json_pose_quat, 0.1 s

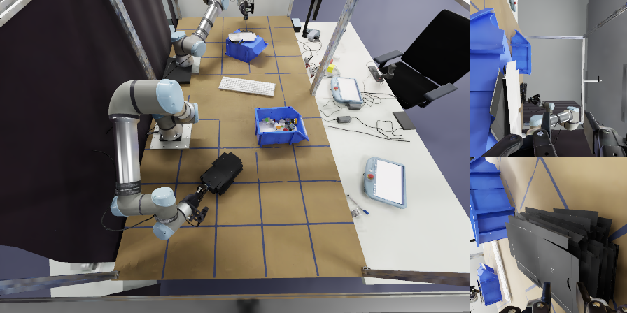R 270 -796 110, 43 74 -51, -35 -39 -85, 28. L 537 697 233, 15 -99 8, 4 8 100, 35. Camera 421 -1131 1018, 0 49 -87, 100 -1 -1
{"right": {"position": [0.270, -0.796, 0.110], "rotation": [0.482, -0.826, 0.273, -0.103], "gripper": 0.028}, "left": {"position": [0.537, 0.697, 0.233], "rotation": [0.733, 0.676, 0.068, 0.035], "gripper": 0.035}}

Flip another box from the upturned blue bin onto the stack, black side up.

{"right": {"position": [0.263, -0.802, 0.127]}, "left": {"gripper": 0.036}}
